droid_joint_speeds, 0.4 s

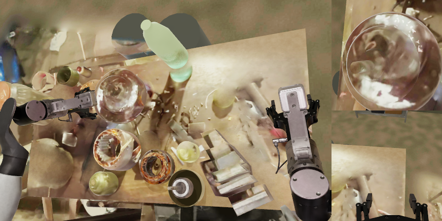R joints -7 19 -1 -124 25 61 -7, 467 -227 119, 80 13 -59, 15 -99 0, 71. L joints -36 58 38 -77 14 15 -65, 505 409 41, 35 -12 -93, -93 -19 -32, 71. Camera 283 -244 837, 21 42 -88, 8 -91 -41

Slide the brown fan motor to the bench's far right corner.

[0.00, 0.00, 0.00, 0.00, 0.00, 0.00, 0.00, 0.00, -0.29, -0.19, 0.27, 0.17, 0.12, -0.40, -0.08, 0.00]
